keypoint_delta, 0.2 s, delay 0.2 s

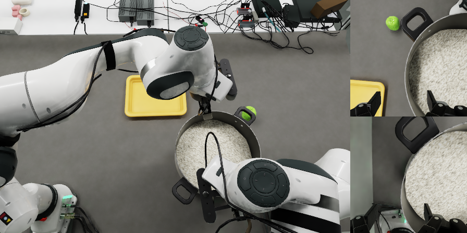R 181 667 41, 12 99 2, -15 0 99, 76. L 122 665 331, 24 97 3, 14 0 -99, 76. Camera 1052, 2 92 40, 100 -2 0

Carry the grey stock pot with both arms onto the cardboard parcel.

done
